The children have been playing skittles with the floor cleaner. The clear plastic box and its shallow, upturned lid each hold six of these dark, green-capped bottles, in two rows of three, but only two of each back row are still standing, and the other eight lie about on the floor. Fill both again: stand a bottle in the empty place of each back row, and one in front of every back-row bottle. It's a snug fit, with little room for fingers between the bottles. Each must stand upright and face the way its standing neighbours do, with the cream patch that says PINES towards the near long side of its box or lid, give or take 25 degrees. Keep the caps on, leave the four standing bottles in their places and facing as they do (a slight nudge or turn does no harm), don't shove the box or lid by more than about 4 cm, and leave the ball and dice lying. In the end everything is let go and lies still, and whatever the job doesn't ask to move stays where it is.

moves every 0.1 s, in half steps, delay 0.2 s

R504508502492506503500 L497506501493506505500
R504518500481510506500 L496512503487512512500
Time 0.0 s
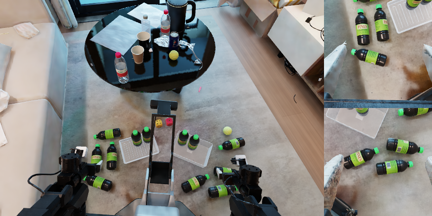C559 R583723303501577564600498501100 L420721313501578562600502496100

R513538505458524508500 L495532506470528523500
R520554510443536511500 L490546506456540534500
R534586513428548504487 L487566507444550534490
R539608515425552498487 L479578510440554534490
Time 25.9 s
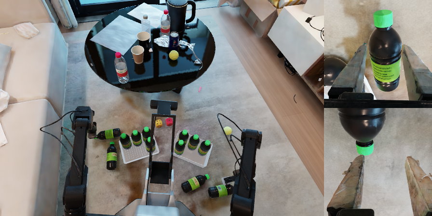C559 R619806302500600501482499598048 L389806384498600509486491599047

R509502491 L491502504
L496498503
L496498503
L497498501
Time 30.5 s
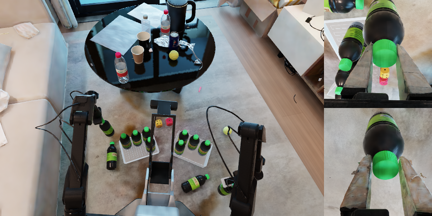C559 R599765293485599497483500599031 L411767388511599500479502598030

L498482513
L498484513
L500488509
L500494504
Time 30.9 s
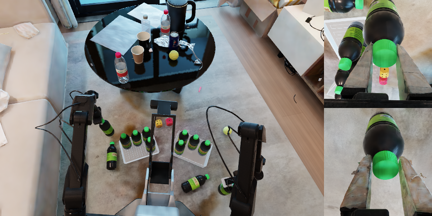C559 R600765293485599498483500599031 L410766389511599501478501598030

hold
hold
hold
hold
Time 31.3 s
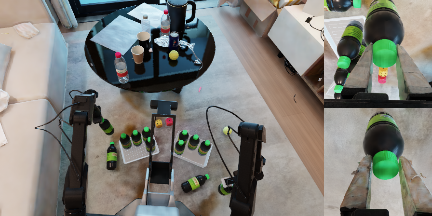C559 R599765293485599498483500599031 L410765389511599502479501598030

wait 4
R494500508498510499490 L506498488500510500490
R487498516498520499490 L511498474502520501490
R471496539500542500490 L526498439504544502490
R460496556498562499490 L539498414505562503490
R449496569500568500490 L553496397504572502490
R446494576503574499490 L554500389502580501490
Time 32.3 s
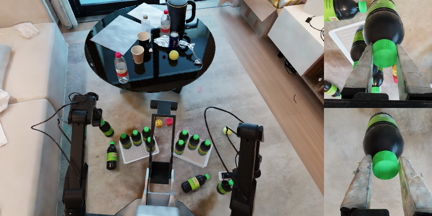C559 R596764296486599498512503599030 L412765382509600503503497600030

R441492576503576499490 L556504398504582502490
R439492576502574501490 L554506411504580505490
R438492578504574502490 L560508425505580503490
R437492580504576500490 L562510435504582502490
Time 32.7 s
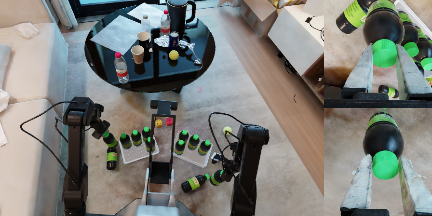C559 R587763309490599504567504575030 L422765362508600500558495581030

R437490580504578500490 L567512451502582501490
R434490581504578502490 L568512463502582501490
R434490581504578502490 L571514475502584501490
R436490582504578500490 L572516483502584501490
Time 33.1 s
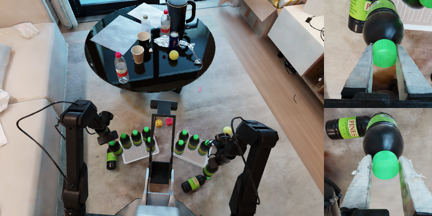C559 R577762322497600507598501522030 L433766352505600500594495533030

R436488582504578500490 L573516490501582503490
R434488581504576500490 L573512497501582503490
R437490580504570500490 L572510505500582500490
R440490577506566501490 L571510507500580500490
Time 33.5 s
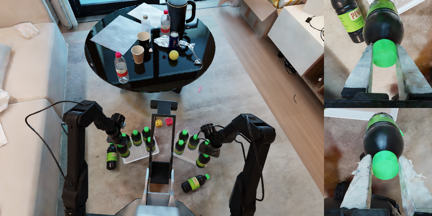C559 R566761335504600507592499461030 L445768350503600500596497473030

R446492571506562501490 L564512510499574502490
R450496567504558500490 L561512513498570504490
R462516553504540500490 L557512516499566502490
R473532540504524500490 L554512516499562502490
